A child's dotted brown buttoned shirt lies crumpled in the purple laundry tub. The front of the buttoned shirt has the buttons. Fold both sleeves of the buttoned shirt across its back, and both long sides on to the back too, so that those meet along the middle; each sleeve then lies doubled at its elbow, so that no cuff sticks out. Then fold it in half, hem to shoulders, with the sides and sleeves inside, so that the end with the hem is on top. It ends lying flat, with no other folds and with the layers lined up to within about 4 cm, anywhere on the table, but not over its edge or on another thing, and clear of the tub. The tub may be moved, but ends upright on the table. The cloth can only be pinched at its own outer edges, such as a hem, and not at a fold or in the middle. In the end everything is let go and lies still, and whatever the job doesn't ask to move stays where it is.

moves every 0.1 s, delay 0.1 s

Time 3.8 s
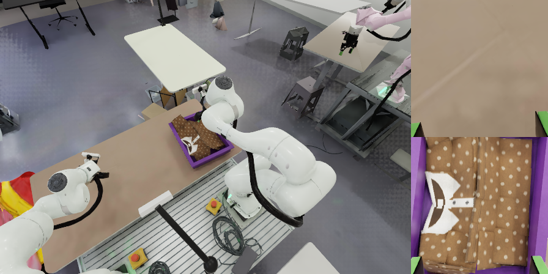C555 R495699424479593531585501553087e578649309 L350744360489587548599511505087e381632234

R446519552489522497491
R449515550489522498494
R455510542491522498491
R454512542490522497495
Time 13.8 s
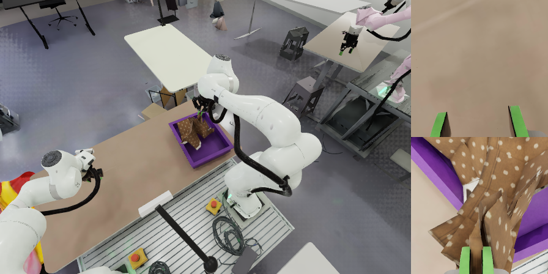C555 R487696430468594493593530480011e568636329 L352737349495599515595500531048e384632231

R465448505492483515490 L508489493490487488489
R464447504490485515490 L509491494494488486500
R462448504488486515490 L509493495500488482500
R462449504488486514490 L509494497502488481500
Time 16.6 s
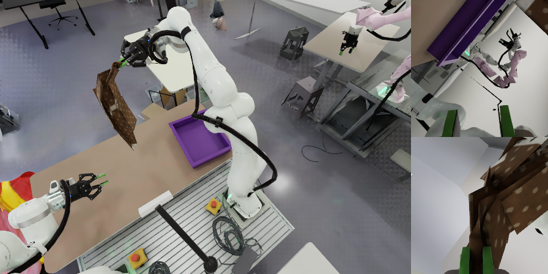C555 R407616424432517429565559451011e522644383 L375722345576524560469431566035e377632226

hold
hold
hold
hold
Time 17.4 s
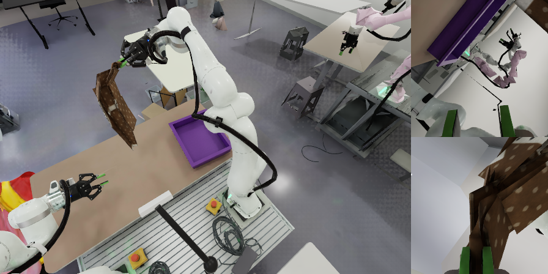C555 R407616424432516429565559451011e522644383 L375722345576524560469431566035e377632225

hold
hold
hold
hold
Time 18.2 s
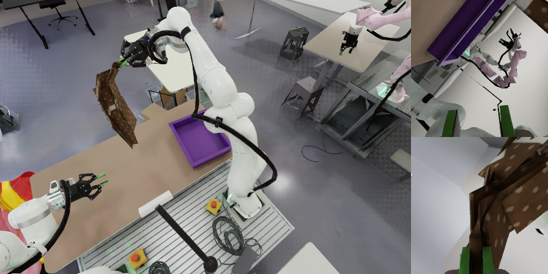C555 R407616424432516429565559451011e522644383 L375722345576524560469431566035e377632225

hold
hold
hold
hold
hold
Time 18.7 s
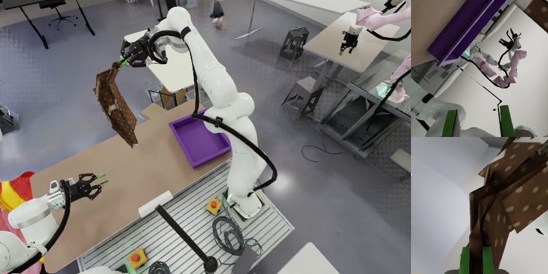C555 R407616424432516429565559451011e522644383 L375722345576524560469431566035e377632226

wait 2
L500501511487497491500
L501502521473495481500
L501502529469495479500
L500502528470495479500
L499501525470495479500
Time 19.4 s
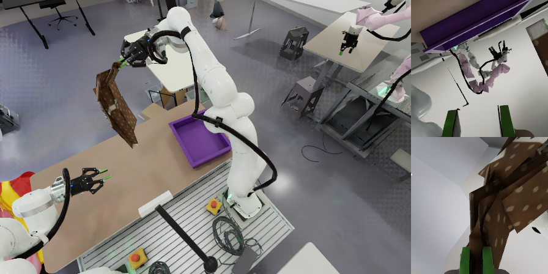C555 R407616424432516429565559451011e522644383 L376722353578527556450471582035e375632235

L499501525470495479500
L500503526470495479500
L500503525470495479500
L500504525470495479500
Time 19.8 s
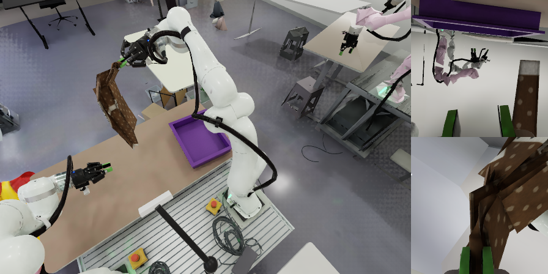C555 R407616424432516429565559451011e522644383 L376723363582526551443528577035e371634248

L500505527470495479500
L500507527470495479500
L500507527470495478500
L500507526470495478500
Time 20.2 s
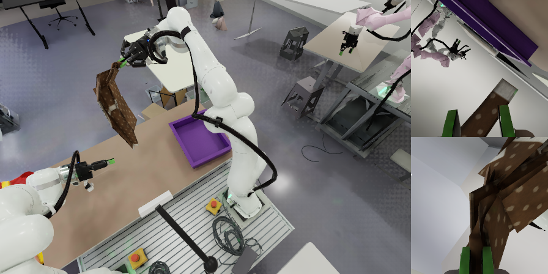C555 R407616424432516429565559451011e522644383 L376726374586522547455576547035e368638262

L500507526470495479500
L499507526470494479500
L499507526470494478500
L499505516484497487500
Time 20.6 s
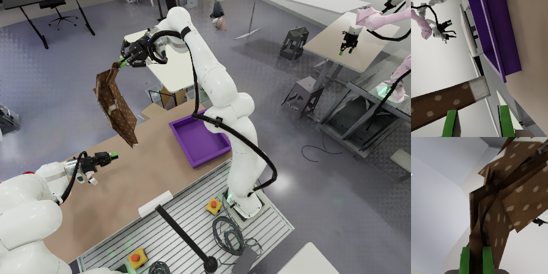C555 R407616424432516429565559451011e522644383 L376729384588516545481598501035e365644273

L499501506498500497500
L499497499
L500499498
hold
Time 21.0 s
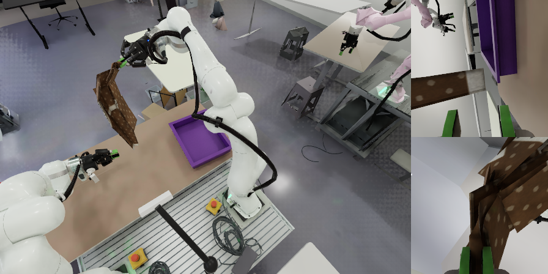C555 R407616424432516429565559451011e522644383 L376730387588514545488599493035e364646276

hold
hold
hold
hold
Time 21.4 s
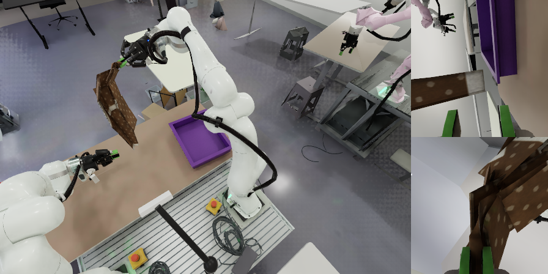C555 R407616424432516429565559451011e522644383 L376730387588514545488599493035e364646277

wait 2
L516502514500502500500
L532505528500505500500
L537508531500504500500
L528507522
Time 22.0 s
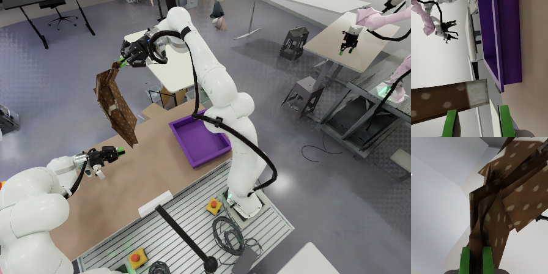C555 R407616424432516429565559451011e522644383 L385731393590513541488599494035e365648280

L519503510
L519501509
L517502508
L512502506
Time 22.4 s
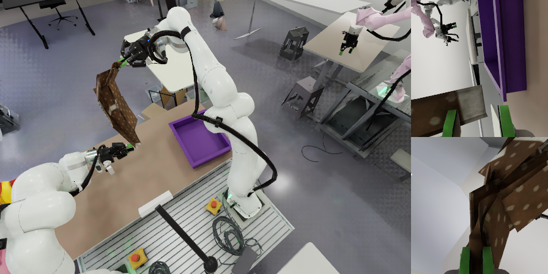C555 R407616424432516429565559451011e522644383 L394733399590513541488599494035e367650284

L504502503
hold
L500500500500501501465
L500500500500501501465
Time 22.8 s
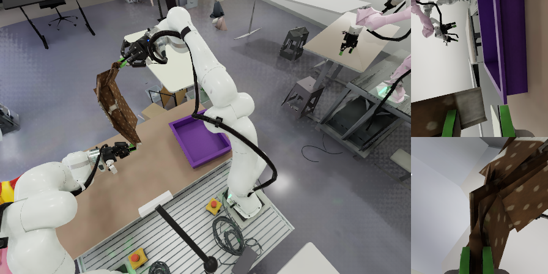C555 R407616424432516429565559451011e522644383 L396733400590513541488599494033e368651284

L500501500499500501468
L500501500499500500480
L500500499500500500489
L500499500500500500489
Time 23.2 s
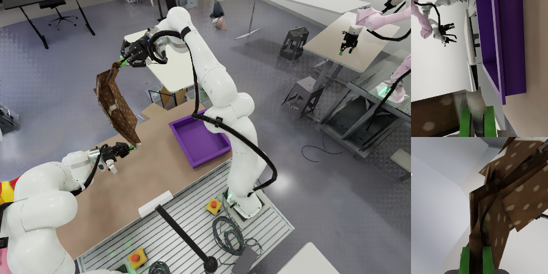C555 R407616424432516429565559451011e522644383 L396733400590514540488599494011e368651284

L500500500500500500489
hold
hold
hold
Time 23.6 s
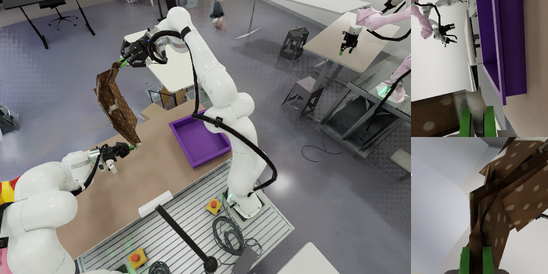C555 R407616424432516429565559451011e522644383 L396733400590514540487599494011e368651284

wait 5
R506502502 L497496495
R512504504501500501490 L494493491499500501490
R522507507502501502490 L489487483499501503490
R527509507502501502490 L487484479498501504490
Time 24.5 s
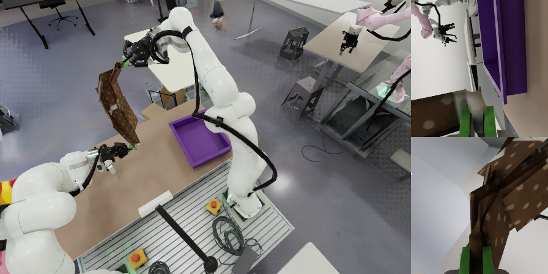C555 R410617426431516429564560452011e524643382 L395731398590515540487599493011e368649282

R533514506503501502490 L484479473497502505490
R536518507503501502490 L482476469497503506490
R542525504504502503490 L477468464496504509490
R545530500505502504490 L474465461496505511490
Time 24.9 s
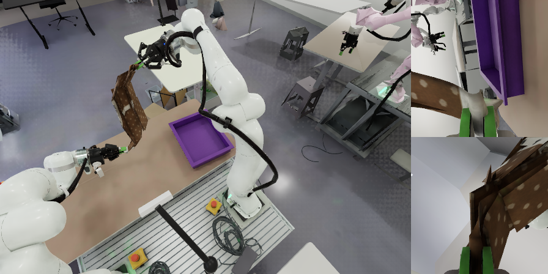C555 R424623430429517431561564453011e532638377 L387722387590524537478597490011e369642270

R545541490506503505490 L470456459495507516490
R544548484506503505490 L467452459493509519490
R535558471506503505490 L466448467492510522490
R527561462506503506490 L467451474493511523490
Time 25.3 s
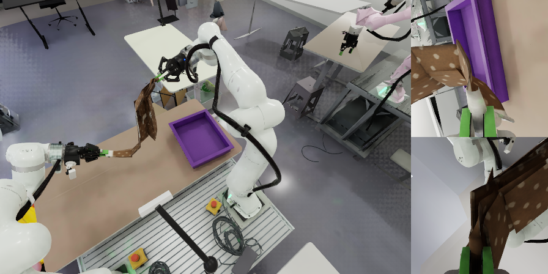C555 R443641426426518436555572457011e547633364 L374702370584548524454588487011e371635254

R515563453506503505490 L472459482494511524490
R510562450505503504490 L475464485495510523490
R505560448505503503490 L479467488496510523490
R503561448504502503490 L480468489497511524490
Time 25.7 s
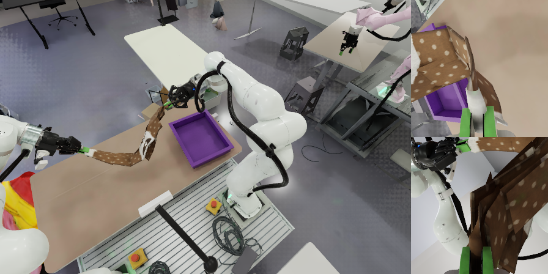C555 R449666407422518440548579461011e561632347 L363684362565576508425566492011e372634251

R498560447504502503490 L480467492498512525490
R494559448504503504490 L481466493499513525490
R485555450506503504490 L482461495502517527490
R479550452506503504490 L484457498503520529490
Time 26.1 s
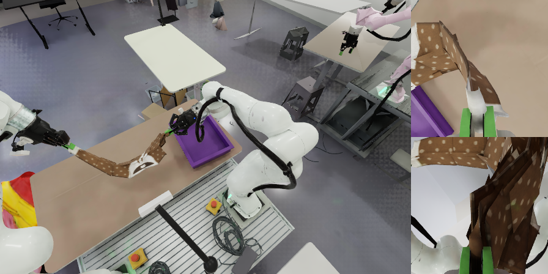C555 R448691386420517443543583465011e570635337 L355670358533594499406533509011e373635254

R464536460506503504490 L489455505505523527490
R455527466506503505490 L492458513507526524490
R446519470506503505490 L491463520509529520490
R445520470506503504490 L492464523510531518490
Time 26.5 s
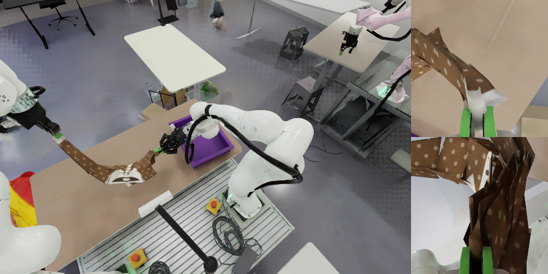C555 R432705369416516448535589470011e567634338 L352651362496600504411495546011e376635258

R446517470506502504490 L493466525511531514490
R448514471505502504490 L495467526512531512490
R453511476505503504490 L498467524513532510490
R457511478506503503490 L500468523514532509490
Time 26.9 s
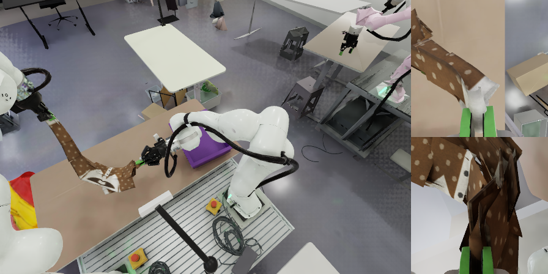C555 R409711357414514452529593476011e552631346 L350636373484595527446468578011e378635256

R468506484506503504490 L504467520516532506490
R476505490506503504490 L505464517518532505490
R487497497506503504490 L513460511519531502490
R493488499507502504490 L519459509519531500490
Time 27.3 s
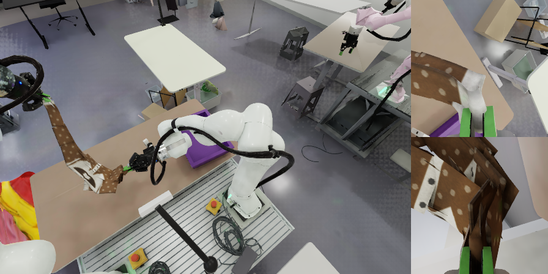C555 R396713351411513457522596482011e542632349 L353620381496583556491444582011e377633249

R496475500507502505490 L524458507519531498490
R498469500507503505490 L526456505519531496490
R497463499505502503490 L527451500520531493490
R497461498 L524448498521529490490
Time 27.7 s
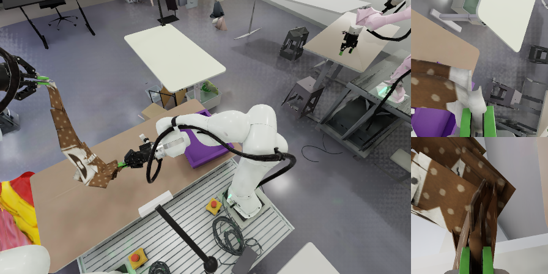C555 R394701352408509461514599490011e546631347 L365601383530563572522422559011e376633246

R497464496 L518452496520525488490
R497469494 L514456494518521487490
R498474491 L511461492515517487490
R498475491 L509465492514514488490
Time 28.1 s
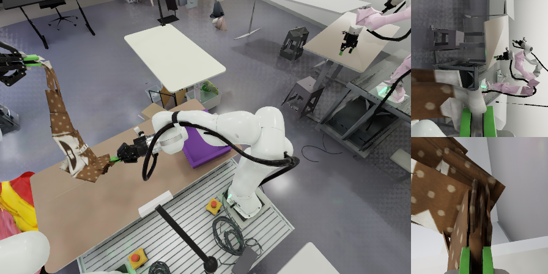C555 R392685350408509461514599491011e552631344 L373581380564534569521406526011e372634251

R499479492 L508471494512510489490
R499481492 L506476494510507490490
R499487494 L504483494507505493490
R500491495 L502487495505503494490
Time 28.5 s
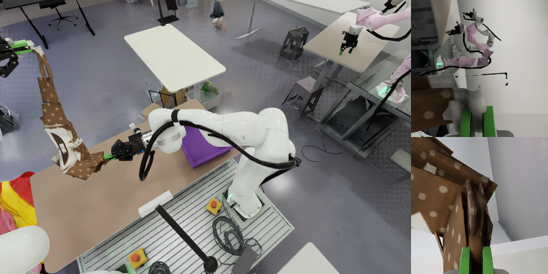C555 R390675348408509461514599491011e554632342 L376569378577512563508401508011e371635253

R501497497 L500494497502501497490
R502500498
R502502499
R502502499
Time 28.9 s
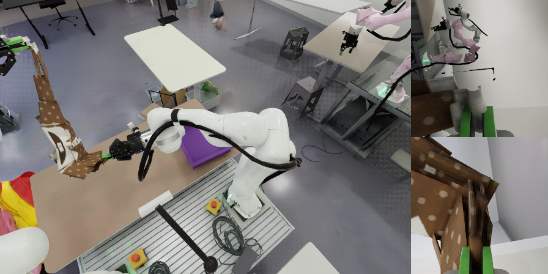C555 R390673347408509461514599491011e555632342 L377567377579507561504400505011e371634252

R502502499
R502502499
R502501499
hold
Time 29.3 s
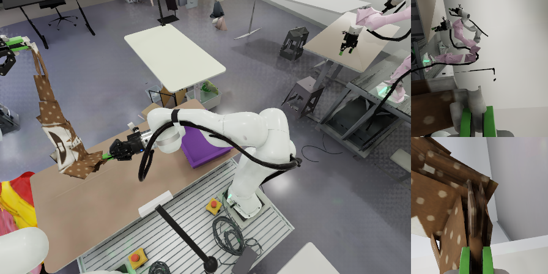C555 R390674347408510461514599491011e555632342 L377567377579507562505400505011e371634252

hold
hold
hold
R501501500500500500524
R501500500500500500524
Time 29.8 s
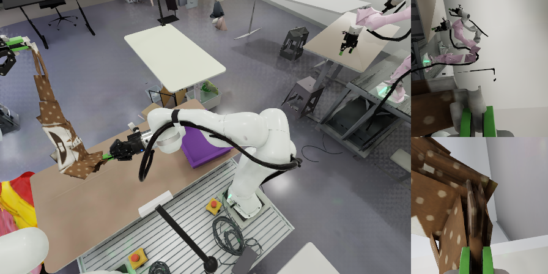C555 R391674347408510461515599492012e555632342 L377567377578507562505400505011e371634252

R502500501500500500523
R503499501500500500514
R519493510500500500505
R535485518
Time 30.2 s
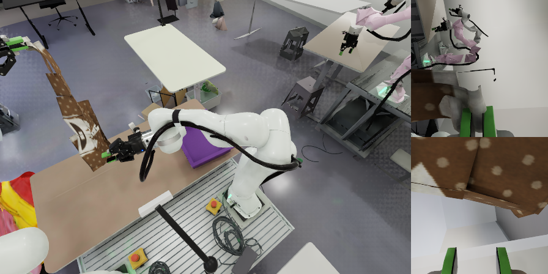C555 R392673347408510461515599492036e558632341 L377567377578507562505400505011e371634252

R548486528
R548495531
R545503539
R545504543
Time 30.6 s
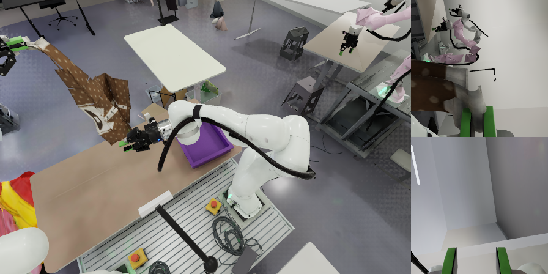C555 R410669359408510462514599492036e573635337 L377567377578507562505400505011e371634252

R536515543500499501500
R525526541501498501500
R509541541503498502500
R501547543503497503500
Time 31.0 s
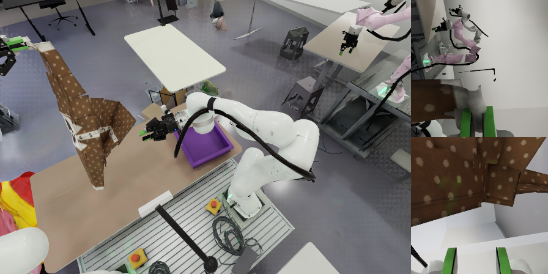C555 R424677378408510461514599493036e576637338 L377567377578507562505400505010e371634252

R497550542503497503500
R497548544503497503500
R498546543503498503500
R499547543503498503500
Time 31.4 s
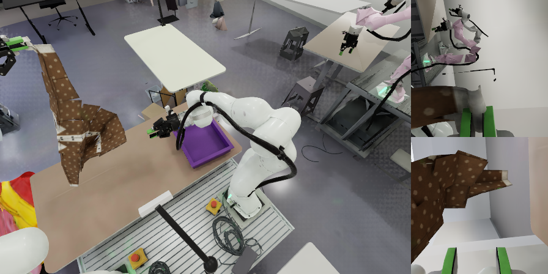C555 R424698396409509459510599498036e557632352 L377567377578507562505400505010e371634252

R499548543503498503500
R499547543504497503500
R499527525502498502500
R499506507
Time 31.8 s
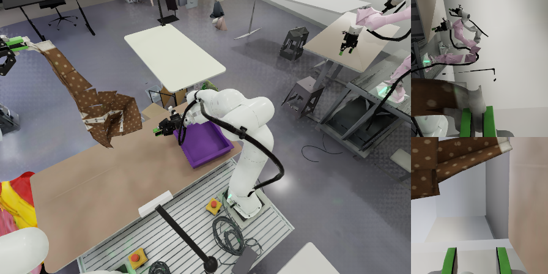C555 R424719412410508457507600503036e537634367 L377567377578507562505400505010e371634252

R499493497
R501498500
R500503501
hold
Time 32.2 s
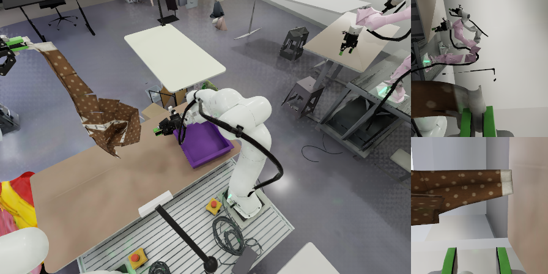C555 R424719413410508456507600503036e535635368 L377567377578507562505400505010e371634252

R499498501
hold
hold
hold
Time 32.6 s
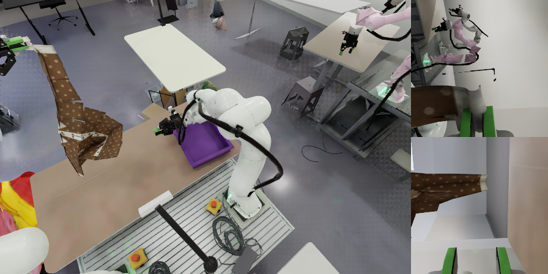C555 R424718413410507456507600503036e535635369 L377567377578507562505400505010e371634252

hold
hold
hold
hold
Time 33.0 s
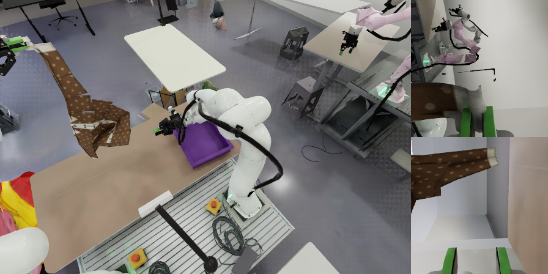C555 R424718413410507456507600503036e535635369 L377567377578507562505400505010e371634252

hold
hold
hold
hold
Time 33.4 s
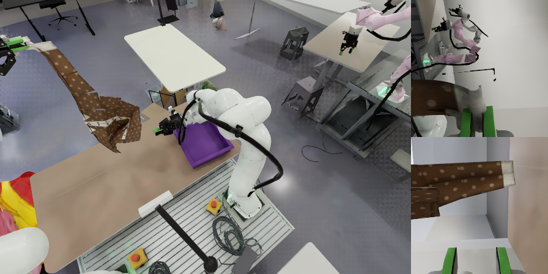C555 R424718413410507456507600503036e535635369 L377567377578507562505400505010e371634252

hold
hold
hold
hold
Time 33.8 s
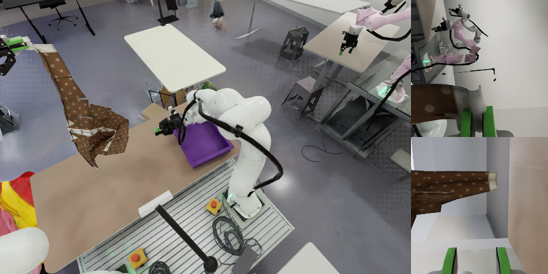C555 R424718413410507456507600503036e535635369 L377567377578507562505400505010e371634252

hold
hold
hold
hold
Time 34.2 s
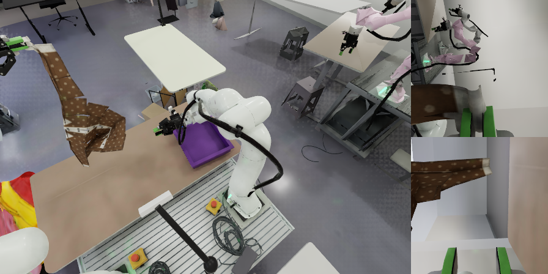C555 R424718413410507456507600503036e535635369 L377567377578507562505400505010e371634252

hold
hold
hold
hold
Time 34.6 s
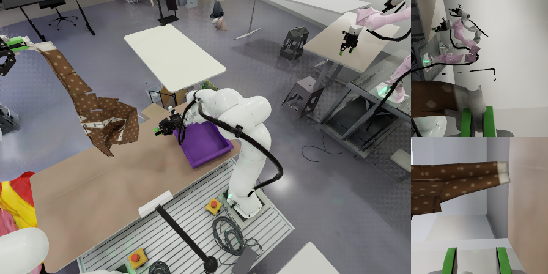C555 R424718413410507456507600503036e535635369 L377567377578507562505400505010e371634252

hold
hold
hold
hold
